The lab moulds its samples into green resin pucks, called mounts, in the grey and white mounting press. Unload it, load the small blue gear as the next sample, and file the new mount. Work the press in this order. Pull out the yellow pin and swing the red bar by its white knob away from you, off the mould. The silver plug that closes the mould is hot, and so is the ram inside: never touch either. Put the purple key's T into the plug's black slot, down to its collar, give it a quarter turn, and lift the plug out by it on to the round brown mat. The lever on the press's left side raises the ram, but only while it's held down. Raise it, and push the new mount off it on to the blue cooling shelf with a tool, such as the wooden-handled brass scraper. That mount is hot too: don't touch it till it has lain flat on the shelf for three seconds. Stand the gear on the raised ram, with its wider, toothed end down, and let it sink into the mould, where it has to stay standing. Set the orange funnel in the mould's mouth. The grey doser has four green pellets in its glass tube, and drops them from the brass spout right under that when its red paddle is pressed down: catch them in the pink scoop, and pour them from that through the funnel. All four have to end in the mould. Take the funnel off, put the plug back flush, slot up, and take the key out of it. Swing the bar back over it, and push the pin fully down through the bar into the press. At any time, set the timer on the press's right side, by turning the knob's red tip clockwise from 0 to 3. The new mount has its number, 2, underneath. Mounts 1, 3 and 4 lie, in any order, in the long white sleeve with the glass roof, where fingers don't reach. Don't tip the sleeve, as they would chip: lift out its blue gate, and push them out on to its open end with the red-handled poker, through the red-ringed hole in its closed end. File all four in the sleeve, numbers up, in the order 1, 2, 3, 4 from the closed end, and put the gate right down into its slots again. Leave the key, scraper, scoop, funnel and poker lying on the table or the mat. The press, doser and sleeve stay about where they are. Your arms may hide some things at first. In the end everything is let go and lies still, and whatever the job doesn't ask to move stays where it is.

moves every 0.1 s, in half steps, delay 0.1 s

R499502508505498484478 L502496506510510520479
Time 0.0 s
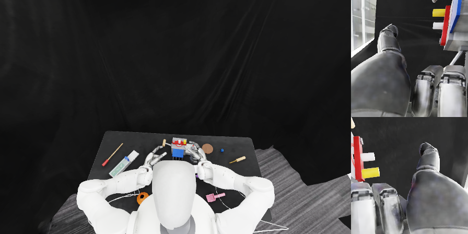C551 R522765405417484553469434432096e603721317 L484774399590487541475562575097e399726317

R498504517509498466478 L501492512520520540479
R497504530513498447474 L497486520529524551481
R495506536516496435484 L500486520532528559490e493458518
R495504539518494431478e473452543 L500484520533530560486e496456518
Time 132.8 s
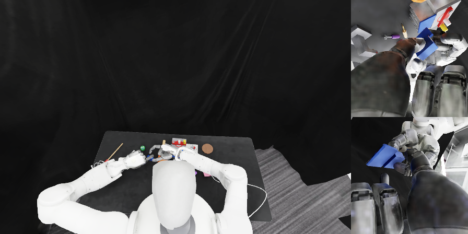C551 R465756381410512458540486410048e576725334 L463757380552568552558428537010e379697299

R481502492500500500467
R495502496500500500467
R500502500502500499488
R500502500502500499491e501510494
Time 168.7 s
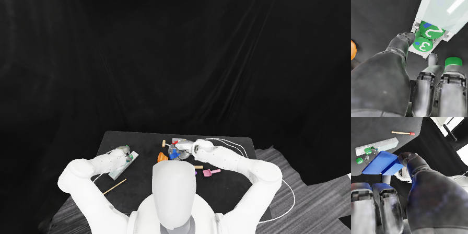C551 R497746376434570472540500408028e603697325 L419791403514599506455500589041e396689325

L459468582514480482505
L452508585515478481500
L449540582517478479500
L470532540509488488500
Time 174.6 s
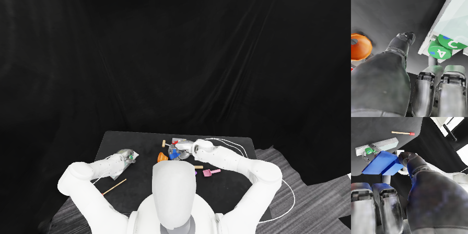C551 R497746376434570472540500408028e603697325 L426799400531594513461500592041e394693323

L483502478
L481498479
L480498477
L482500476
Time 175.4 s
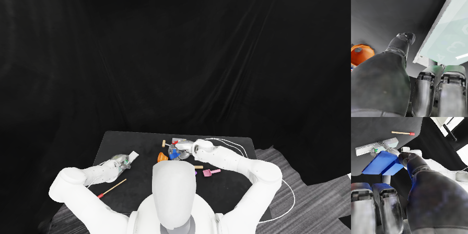C551 R497746376434570472540500408028e603697325 L418799390531594513461501592041e389692316

L492500489
L496500495
hold
hold
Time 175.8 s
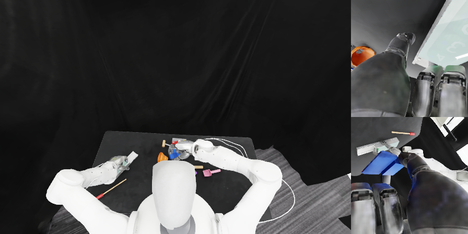C551 R497746376434570472540500408028e602698326 L417799388531594513461500592041e388691314

hold
R465512504474500512490 L504488509
R430524508447500523490 L511476517503500500500
R416530506439498526490 L514452509504504499500
R418528507442498526490 L516432498506508501500
R418528507442498526490 L536420491516524501496
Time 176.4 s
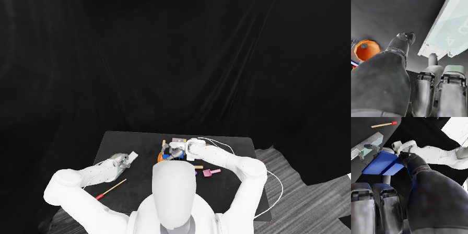C551 R481752379424539448543470415028e587708334 L420790390531594514464498593041e386687311

R418530507441498528490 L556412485524540499500
R416530506441500528490 L565412480529546498500
R418528505441500528490 L570414479530548500500
R453516501468498517490 L573420480533550500500
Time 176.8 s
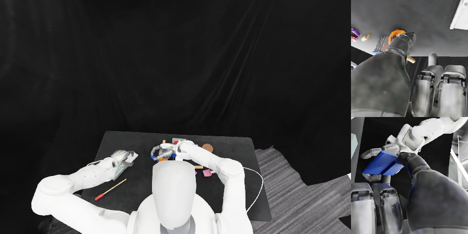C551 R464758381420497440552445434028e570719338 L434772386538590521497478598039e382682302

R485504497494498505490 L574422479533550500500
L570434479530546500495
L564444481527544499495
L564456481526546501500
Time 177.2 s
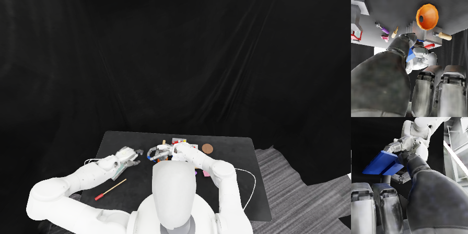C551 R462758381421493440553445436028e564723338 L448758382545585526527459587035e381679300

L565462480527546499500
L537482486516526501500
L510496497503506500500
L500500500
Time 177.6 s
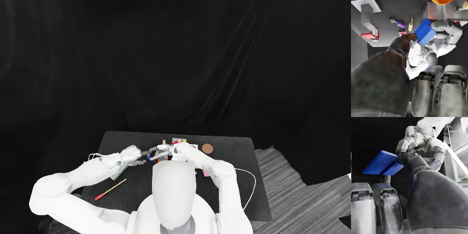C551 R462758381421493440553445436028e564723338 L458752379552581526546447571033e383678303

hold
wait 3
L510516507
L520534513
L523536510
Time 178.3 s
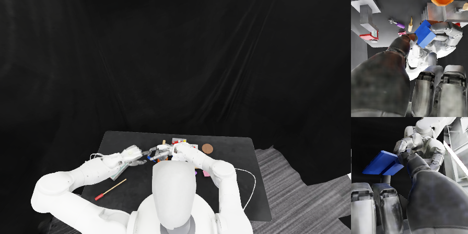C551 R462758381421493440553445436028e564723338 L459754380552581526546448572033e384678305

L520530507
L511516504500500500468e500520507
L501504502500500500468e490520490
L497502500498500501492
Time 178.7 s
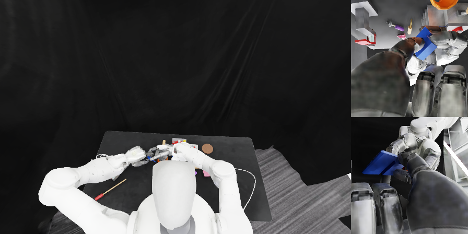C551 R462758381421493440553445436028e563723338 L463759381552581526546447571011e387680311

L498502501498500501492
L498502501500500500492
hold
hold
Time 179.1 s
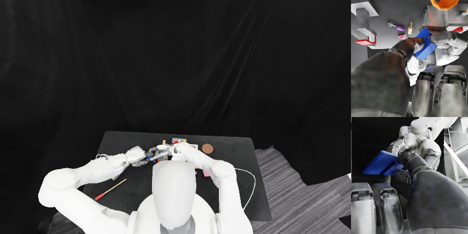C551 R462758381421493439553445436028e563723338 L463759381552581525547448571011e386681310

hold
hold
R501500502500500500522
R501500502500500500522
R500498500500502500514
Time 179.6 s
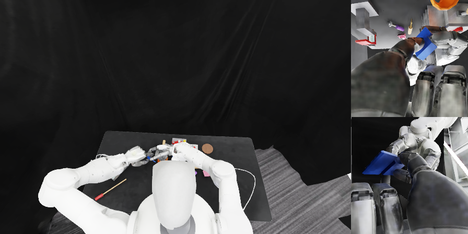C551 R462758381421493439553445436042e564723338 L462759381552581526546448572011e386681310

hold
hold
hold
hold
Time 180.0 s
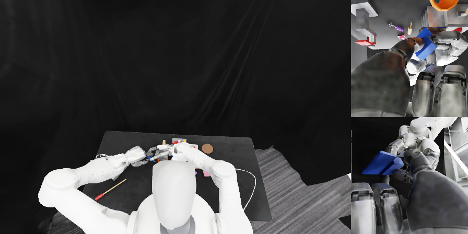C551 R462758381420493440553445436044e564723338 L462759381552581526546448572011e386681310

R527502519
R553504540
R555498523518500494500 L453520514503496520492
R549488498537500489500 L408540528504492542492
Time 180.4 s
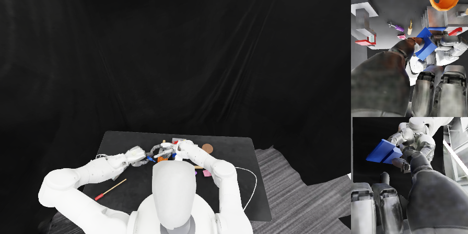C551 R470758385420498439552447433044e568721338 L458762382546585527549451572011e386681309

R546480488547502486507 L393544534505492546492
R541478478551502484507 L393544534505494546492e498496494
R543478474555502483506 L393544534505492546492e500498500
R548476474559502482500 L391544533505492546492
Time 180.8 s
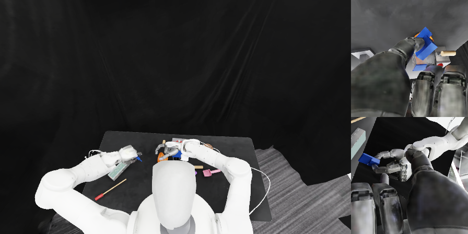C551 R478755381421526444548467418050e582713336 L438770388517594531559465573011e386679309

R549474472562502483500 L396544532505494546492
R548474471562502483500 L399544532505494546492
R528484484536500491500 L442544516503496528492
R508494497509500498500 L484544505500498507492
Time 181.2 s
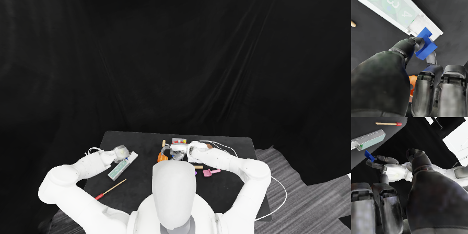C551 R487750376426556462545499411052e596704330 L416780395484593535564483575011e388678312

L498526501
L502506499
hold
hold
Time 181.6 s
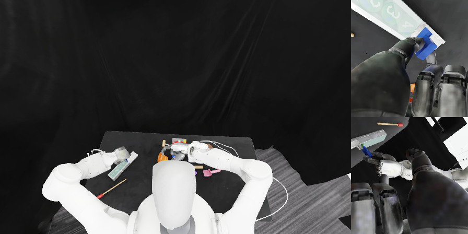C551 R488750375426557463545501411052e597703329 L415784395482592534564484575011e390680315

hold
L501502502
L502504503
L503504500
L503504500501500502492
L503506500
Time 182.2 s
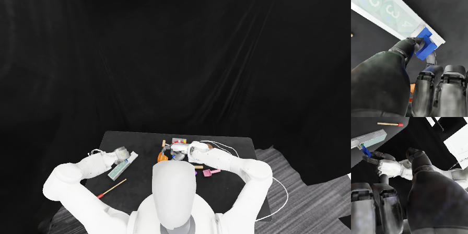C551 R488750375426557463545501411052e597703329 L416785395483592535564484575011e390680316

L500506500
L500506500
L501506502
L501506502
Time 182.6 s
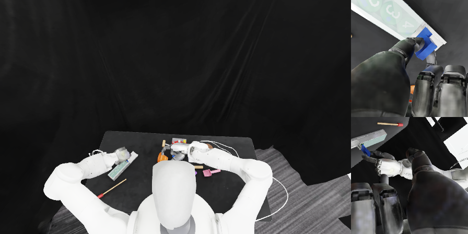C551 R488750375426557463545501411052e597703329 L416786395482592535564484575011e390681316

L500506500
L500506500
L500506500
L500506500
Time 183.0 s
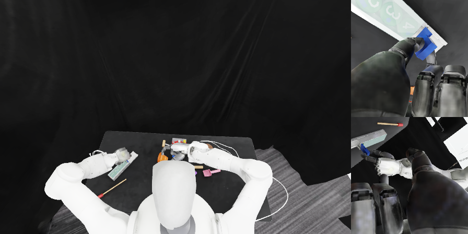C551 R488750375426557463545501411052e597703329 L416787395482592535564484575011e391682317

L501504502
L501504502
L500506500
L500508500
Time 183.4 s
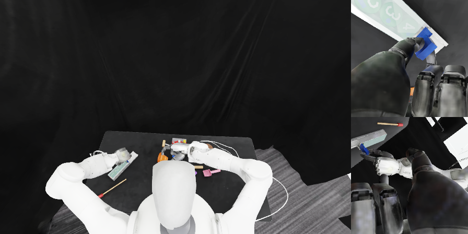C551 R488750375426557463545501411052e597703329 L416788395482592535564484575011e391682317

L500506500
L500504500
L501506502
L501506502
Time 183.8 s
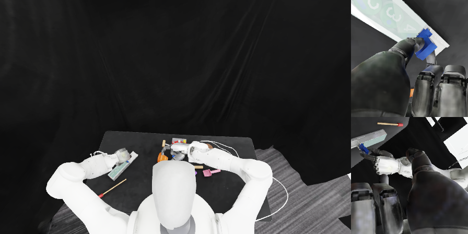C551 R488750375426557463545501411052e597703329 L416790395482592535564484575011e391683318

L500506500
L500506500
L500506500
L501506502
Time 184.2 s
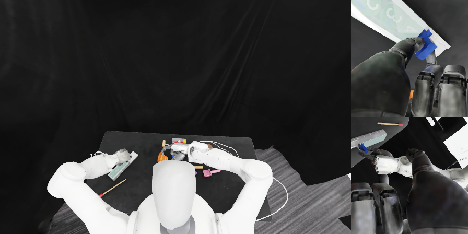C551 R488750375426557463545501411052e597703329 L416791395482592535564484575011e392684319

L501506502
L500506500
L500506500
L500506500
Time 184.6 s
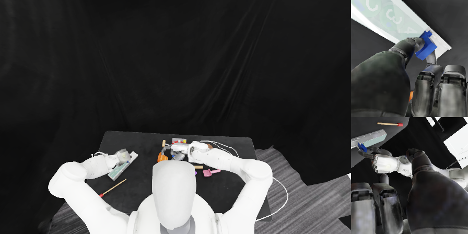C551 R488750375426557463545501411052e597703329 L416792395482592535564484575011e392684319

L501504502
hold
hold
hold
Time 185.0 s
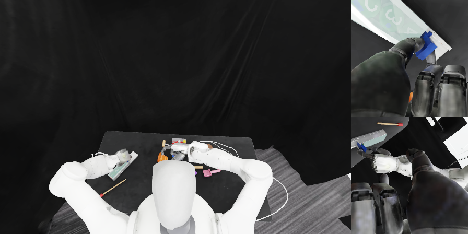C551 R488750375426557463545501411052e597703329 L416793395482592535564484575011e392685319

hold
hold
L500498500
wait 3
L499500498500500500524
L500500500500500500524
L500498500500500500517
hold
hold
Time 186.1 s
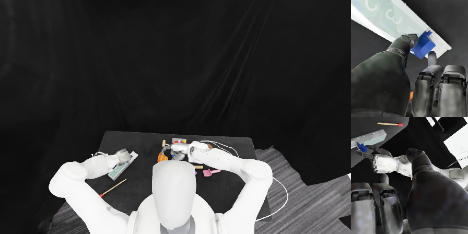C551 R488750375426557463545501411052e597703329 L416792395482592535564484575030e392684319

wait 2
L500474497
L504446495
L503432498500500500512
L500432500500500500512
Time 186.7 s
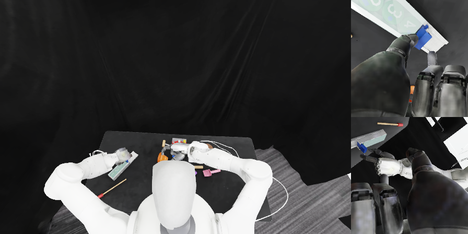C551 R488750375426557463545501411052e597703329 L416783394482592534564484575036e390679314

L500430500502500499523
L500430500502500499519
L498460501500498500510
L500488503
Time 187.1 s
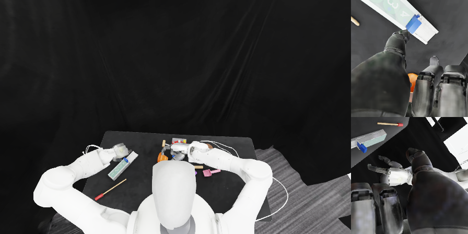C551 R488750375426557463545501411052e597703329 L416771394482592535564484575058e387674308

hold
hold
hold
hold
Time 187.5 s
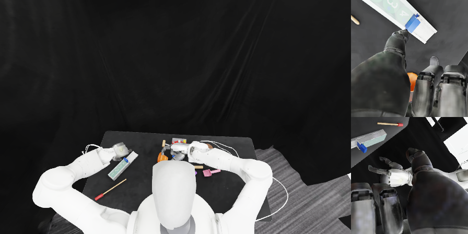C551 R488750375426557463545501411052e597703329 L416771394482592535563484576058e387674308

hold
hold
hold
hold
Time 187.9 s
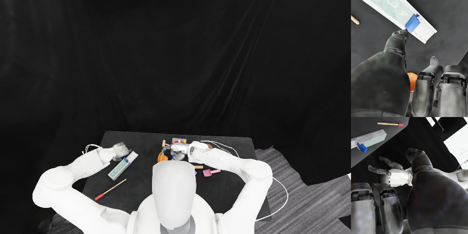C551 R488750375426557463545501411052e597703329 L416771394482592535563484576058e387674308

hold
hold
hold
hold
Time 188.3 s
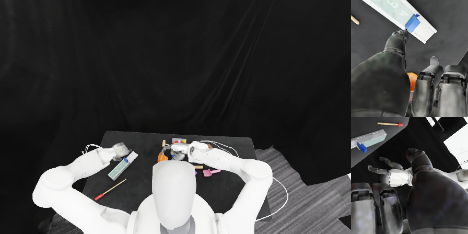C551 R488750375426557463545501411052e597703329 L416771394482592535563484576058e387674308

hold
hold
hold
hold
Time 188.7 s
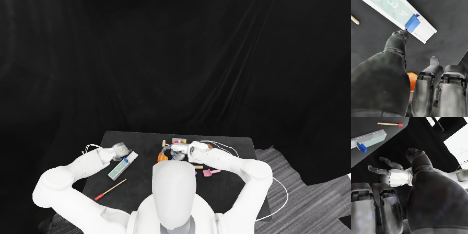C551 R488750375426557463545501411052e597703329 L416771394482592535563484576058e387674308

done
